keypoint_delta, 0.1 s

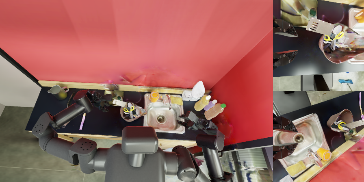R 336 1035 285, -42 82 39, 51 -15 85, 30. L -223 1126 402, 29 96 -4, -5 -2 -100, 41. Camera 1313, 1 89 45, 100 -2 0

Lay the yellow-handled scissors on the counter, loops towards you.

R500500500 L508477474499491471515501478
